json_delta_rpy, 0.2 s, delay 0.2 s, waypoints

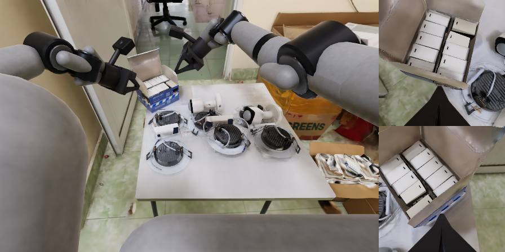R 653 100 104, -5 70 -71, 100 2 -6, 0. L 551 223 107, 56 -44 -70, -57 -82 6, 0. Base. Camera 63 58 439, 69 0 -72, 0 -100 0

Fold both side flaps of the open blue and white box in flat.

{"right": {"position": {"x": -10.0, "y": 15.0, "z": 0.0}, "rotation": {"roll": 0.2, "pitch": 0.7, "yaw": 0.0}}, "left": {"position": {"x": 2.0, "y": -2.0, "z": -2.0}, "rotation": {"roll": 0.3, "pitch": -0.4, "yaw": 0.0}}}
